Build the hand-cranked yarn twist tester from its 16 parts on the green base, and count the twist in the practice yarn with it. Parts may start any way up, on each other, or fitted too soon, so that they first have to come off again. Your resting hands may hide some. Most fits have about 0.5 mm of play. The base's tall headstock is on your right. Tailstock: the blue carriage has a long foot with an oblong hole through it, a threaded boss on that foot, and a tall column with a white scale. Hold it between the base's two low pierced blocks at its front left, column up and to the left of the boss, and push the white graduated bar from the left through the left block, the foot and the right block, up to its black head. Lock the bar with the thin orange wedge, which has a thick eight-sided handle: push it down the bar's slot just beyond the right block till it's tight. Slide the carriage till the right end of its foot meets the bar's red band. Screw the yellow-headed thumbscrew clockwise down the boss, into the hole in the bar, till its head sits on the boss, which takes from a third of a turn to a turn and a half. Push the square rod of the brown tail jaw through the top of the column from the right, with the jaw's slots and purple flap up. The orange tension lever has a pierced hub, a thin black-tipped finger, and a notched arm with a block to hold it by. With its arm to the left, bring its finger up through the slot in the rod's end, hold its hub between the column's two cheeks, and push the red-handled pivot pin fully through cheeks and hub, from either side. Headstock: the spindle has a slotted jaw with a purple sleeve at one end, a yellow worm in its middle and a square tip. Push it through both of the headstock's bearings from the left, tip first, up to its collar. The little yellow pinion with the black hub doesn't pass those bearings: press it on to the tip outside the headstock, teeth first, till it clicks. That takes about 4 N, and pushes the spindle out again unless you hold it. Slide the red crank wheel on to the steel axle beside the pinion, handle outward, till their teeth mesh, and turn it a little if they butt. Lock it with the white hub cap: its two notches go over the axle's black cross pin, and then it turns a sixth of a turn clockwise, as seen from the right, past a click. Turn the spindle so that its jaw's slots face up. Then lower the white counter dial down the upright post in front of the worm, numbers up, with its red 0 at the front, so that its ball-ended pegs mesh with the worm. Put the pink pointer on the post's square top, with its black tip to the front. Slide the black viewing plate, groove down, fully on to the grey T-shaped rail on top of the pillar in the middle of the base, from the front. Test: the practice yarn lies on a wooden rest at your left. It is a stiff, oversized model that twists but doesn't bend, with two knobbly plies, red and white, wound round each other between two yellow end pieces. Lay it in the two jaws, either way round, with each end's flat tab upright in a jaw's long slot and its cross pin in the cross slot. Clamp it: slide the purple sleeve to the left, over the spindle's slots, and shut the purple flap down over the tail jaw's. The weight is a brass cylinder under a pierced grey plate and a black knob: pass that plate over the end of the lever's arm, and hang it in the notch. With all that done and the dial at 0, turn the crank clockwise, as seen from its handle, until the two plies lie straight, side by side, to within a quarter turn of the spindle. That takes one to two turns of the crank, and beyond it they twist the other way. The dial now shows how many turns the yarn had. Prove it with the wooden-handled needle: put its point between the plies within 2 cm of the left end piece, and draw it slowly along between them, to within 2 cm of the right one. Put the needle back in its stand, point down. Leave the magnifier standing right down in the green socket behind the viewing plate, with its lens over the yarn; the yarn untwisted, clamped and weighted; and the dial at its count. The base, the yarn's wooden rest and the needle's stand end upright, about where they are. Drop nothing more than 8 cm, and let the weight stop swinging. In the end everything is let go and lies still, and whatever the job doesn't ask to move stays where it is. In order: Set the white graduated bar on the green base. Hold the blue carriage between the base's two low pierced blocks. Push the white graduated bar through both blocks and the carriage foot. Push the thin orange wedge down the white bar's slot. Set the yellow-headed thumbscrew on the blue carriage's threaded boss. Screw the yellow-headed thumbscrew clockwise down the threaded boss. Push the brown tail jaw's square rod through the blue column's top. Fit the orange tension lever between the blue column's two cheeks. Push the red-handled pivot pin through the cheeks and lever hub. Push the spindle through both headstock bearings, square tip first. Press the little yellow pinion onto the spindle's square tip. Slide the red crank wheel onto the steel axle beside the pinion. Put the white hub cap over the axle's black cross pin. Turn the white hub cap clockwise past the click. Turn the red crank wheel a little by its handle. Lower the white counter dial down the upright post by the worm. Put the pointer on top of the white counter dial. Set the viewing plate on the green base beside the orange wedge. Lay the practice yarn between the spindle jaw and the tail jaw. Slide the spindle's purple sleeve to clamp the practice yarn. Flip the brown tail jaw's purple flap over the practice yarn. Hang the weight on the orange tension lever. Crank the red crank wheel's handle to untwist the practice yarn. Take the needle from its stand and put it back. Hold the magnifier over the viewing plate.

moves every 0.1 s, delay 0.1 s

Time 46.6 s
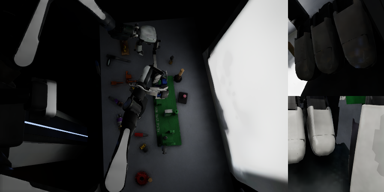C573 R523691329568574503507498400022 L504708383522573435597492523052

L500501487
L500500500500500500500
hold
hold
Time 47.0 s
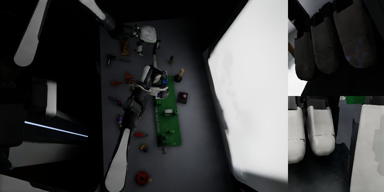C573 R523691329568574503507498400022 L504708383522573436597492524052

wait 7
L500500500
L500500499
hold
hold
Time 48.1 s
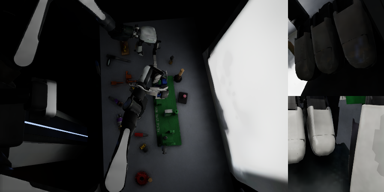C573 R523691329568574503507498400022 L504708382522573436597491523052

hold
L500499498
L500500498
L500500498
L500500498
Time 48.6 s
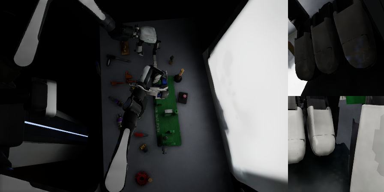C573 R523691329568574503507498400022 L504708382522574436597491524052

L500500498
L500500498
L500500498
L500500498
L500500498
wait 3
R499500500
R497500500
R498501500
R500501500 L500500501
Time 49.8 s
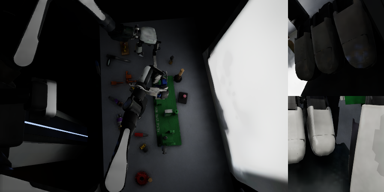C573 R523691329567574502506498400022 L504708381522573435597491523052

R501501500
R502501500
R502501500
R503500500 L500500500
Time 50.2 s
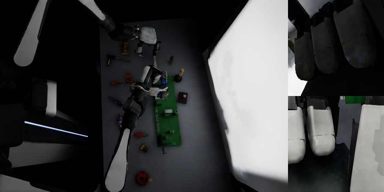C573 R523691329568574503507498400022 L504708381522573435597491523052

R502499500
R502497500 L500500499
R501496501
R500495501
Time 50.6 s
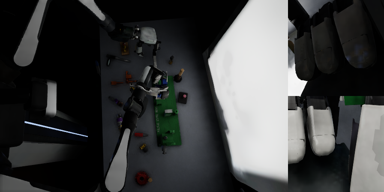C573 R524692329567574503506498400022 L504708381522573436597491523052

R499495501 L500500499
R499496500 L500500498
R498497500 L500500498
R498498500 L500500498
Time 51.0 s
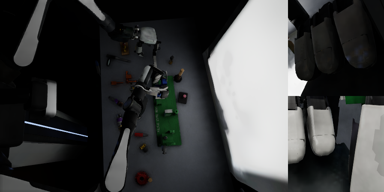C573 R523691329567574502506498400022 L504708381522573436597491524052

R498499500 L500500498
R498500500 L500500498
R500500500 L500500498
R501500500 L500500498
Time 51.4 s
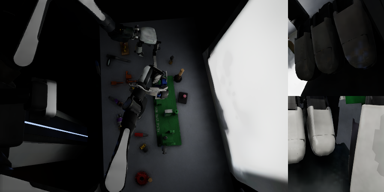C573 R523691329567574502506498400022 L504708381522574436597491524052

hold
hold
hold
hold
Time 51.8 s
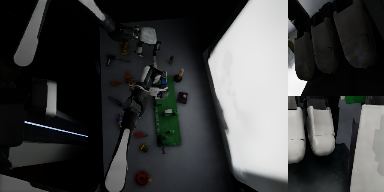C573 R523691329567574503507498400022 L504708381522573436597491524052

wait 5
L500500500
hold
hold
L500500500
hold
L500500500
hold
hold
L500500497
L501500494
L501500492
L501500490
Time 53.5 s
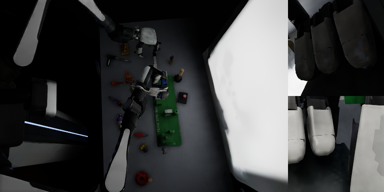C573 R523691329567574503506498400022 L504708380522574437597491524052

L501501488
L501501486
L500500500500500500500
hold
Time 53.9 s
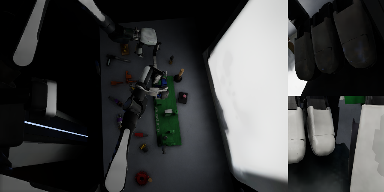C573 R523691329567574503506498400022 L504708380523575438596491525052

hold
hold
hold
hold
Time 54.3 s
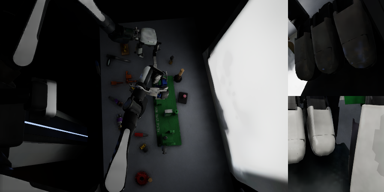C573 R523691329567574502506498400022 L504708380523575438597491525052

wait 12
L500500500
hold
R498500500
R497500500
R498501500
R499503500
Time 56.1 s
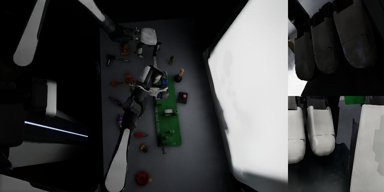C573 R523691328567574502506498400022 L504708380523575438597491525052

R500503500
R502504500
R502503500 L500500501
R502502500
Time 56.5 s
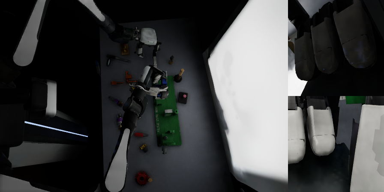C573 R523691329567574503506499400022 L504708380523575438597491525052

R502501499
R503500498
R502498498
R501497498
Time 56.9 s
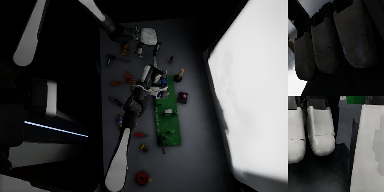C573 R523691329567575503506498400022 L504708380523575438597491524052

R500497498
R499497498
R498498498
R498499499
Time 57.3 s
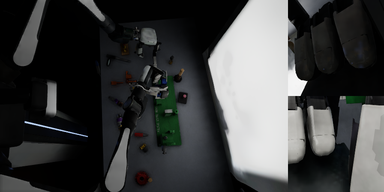C573 R523691329567575502506498400022 L504708380523575438597491524052

R498500499 L500500500
R498501499
R500501499
R502501499
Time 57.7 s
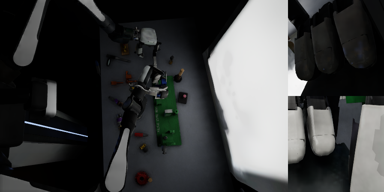C573 R523691329567574503506498400022 L504708380522575438597491524052

R502501499 L500500499
R502501499
hold
hold
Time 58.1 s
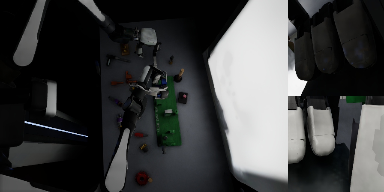C573 R523691329567574503506498400022 L504708380522575438597491524052

hold
hold
hold
L500500499
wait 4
R500500499
hold
hold
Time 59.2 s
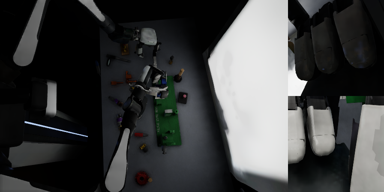C573 R523691329567574503506498400022 L504708380523575438597491525052

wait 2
L500500496
L501500493
L501500492
L500500489
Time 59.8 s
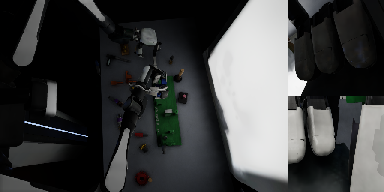C573 R523691329567574503506498400022 L504708380523576439596491525052

L500500487
L501501486497502499500
L501501490
L500500500
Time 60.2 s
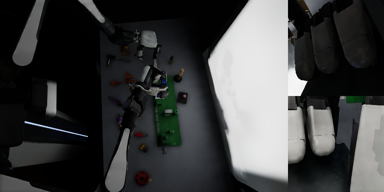C573 R523691329567574503506498400022 L505708376523574437597491524052

hold
hold
L500500502
L499500502
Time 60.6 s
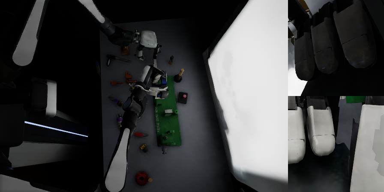C573 R523691329567574503506498400022 L505708375523574436597491524052

L500500504
L500500504
L500500502
L500500499
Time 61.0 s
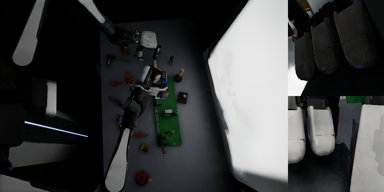C573 R523691329567574503506498400022 L505708375522574436597491523052

L500500497
L500500495
L500500493
L500500491498501500500
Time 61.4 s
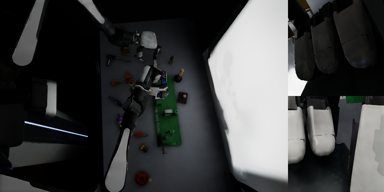C573 R523691329567574503506498400022 L505708375523575438597490524052

L500500500500500500500
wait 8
L500500499
hold
hold
hold
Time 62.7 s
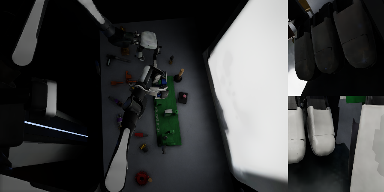C573 R523691329567574503506498400022 L505708374523575438597490524052

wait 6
R498500500
R495500500
R496502500
R498504500
R501504500 L500500499
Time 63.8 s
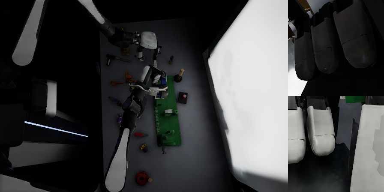C573 R523691329568574503506498400022 L505708374523575438597490524052

R503504500
R503503500
R504502500
R503500500
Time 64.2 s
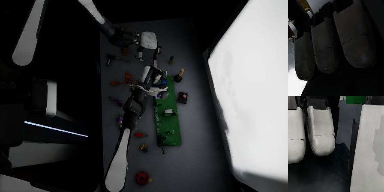C573 R523691329567574503507499400022 L505708374523575438596490524052

R504498499
R502497499
R501495500
R498495500
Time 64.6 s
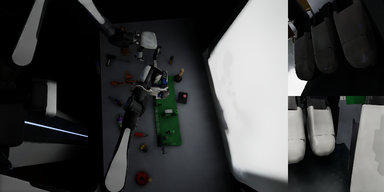C573 R524692329566575503506498400022 L505708374523575438596490524052

R498495500
R497495501
R496497501
R496499501
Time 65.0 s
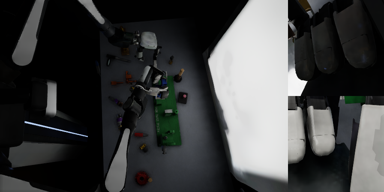C573 R523691329567575502506497400022 L505708374523575438596490524051

R496501502
R499501502
R502500502
R502500501
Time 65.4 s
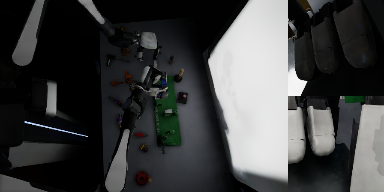C573 R523691328567574503506498400022 L505708374523575438597490524051

hold
hold
hold
hold
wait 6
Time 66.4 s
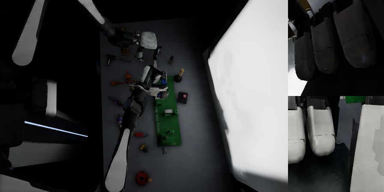C573 R523691329567574503506498400022 L505708374523575438597490524051

hold
R501500501
R501501501501501499490
hold
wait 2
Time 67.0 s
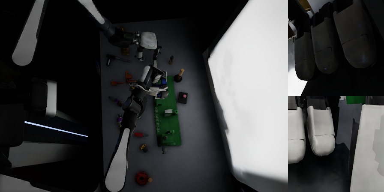C573 R523691329567574503506499400022 L505708374523575438597490524051

hold
L500500497
L500500494
L500500493498500500500
L500500490
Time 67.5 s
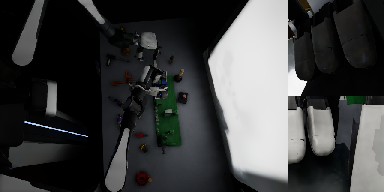C573 R523691329568574503506499400022 L505707374524575439596490525051

L501501489
L500501492
L500501496500500500500
L500501494
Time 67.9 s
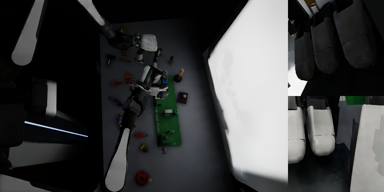C573 R523691329568573503506499400022 L505708370523574437597490524051

L500501493499501501500
L500501490
L500501488498501500500
L500501486497501500500
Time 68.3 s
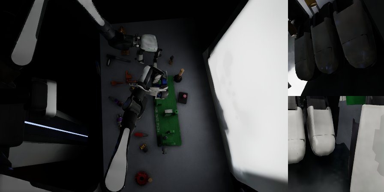C573 R523691329568573503505499400022 L505707370523575438596490524051

L500500500500500500500
L500500500500500500500
L500499507
L500499508
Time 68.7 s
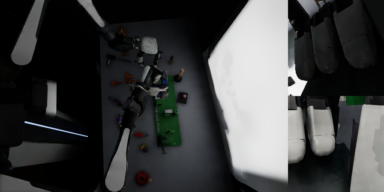C573 R523691329568573503505499400022 L505708366523573435597490523051

L500499508
L500499506
L500500503
L500500501500499500500
L500500500
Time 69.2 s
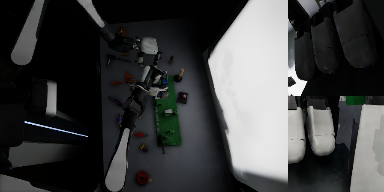C573 R523691329568573503505499400022 L506708365523573435597490523051

L500500501
L500500500
L500500498500499501500
L500500499
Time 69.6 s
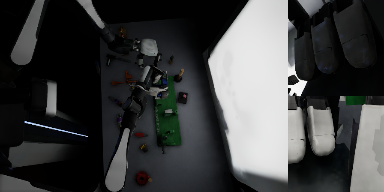C573 R523691329568573503505499400022 L505708363523572435597490523051

L501500500
L501500497499500500500
L501500495
L501500493
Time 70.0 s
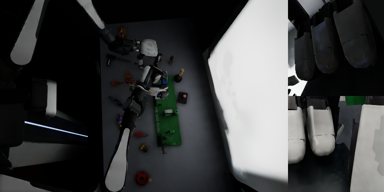C573 R523691329568573503505499400022 L506708363523572435597490524051

L501500491
L501501489498501500500
L501501488497502500500
L500500500500500500500
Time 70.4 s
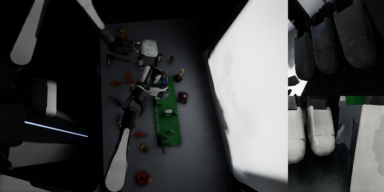C573 R523691329568573503505499400022 L506708362523573435597490524051

L500500500
hold
hold
hold
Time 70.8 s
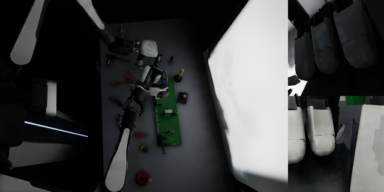C573 R523691329568573503505499400022 L506708362523573435597490524051

hold
hold
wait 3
L500500500
hold
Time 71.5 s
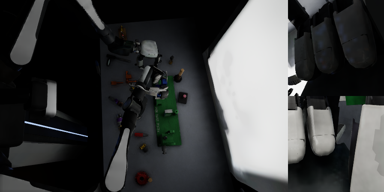C573 R523691329568573503505499400022 L506708361523572435597490524051

hold
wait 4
L500500499
hold
hold
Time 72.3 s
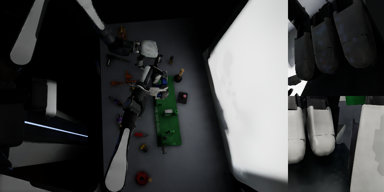C573 R523691329568573503505499400022 L506708361523573435597490524051

hold
R497500500
R495500500 L500500499
R497501499
R498503500 L500500499
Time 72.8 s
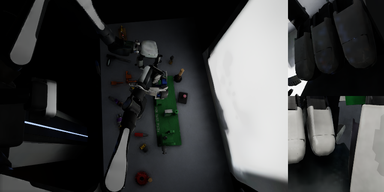C573 R523691329569573502505498400022 L506708361523573435597490524051

R500504500
R503504500
R503503500
R504502500
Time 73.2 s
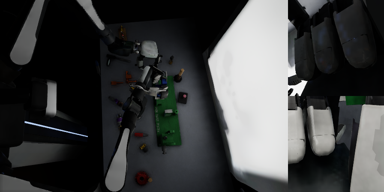C573 R523692329569573503506499400022 L506708361523572435597490524051

R504500499 L500500500
R504498498
R503497498 L500500500
R501496499 L500500502
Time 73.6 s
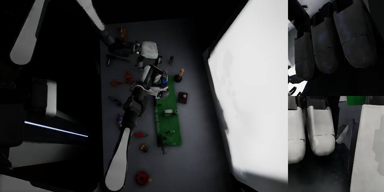C573 R524692330567574503506499400022 L506708359523572434597491523051

R499495499 L500499503
R499495498 L501499502
R498496499 L501499502
R496497500 L502499502
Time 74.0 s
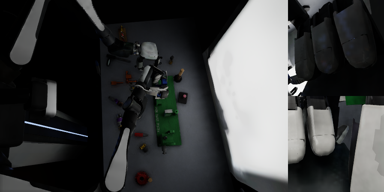C573 R523691329568574502505498400022 L505708359522572434597491523051

R496499501 L502498502
R496502501 L502498502
R500501501 L502498502
R504500500 L501498501
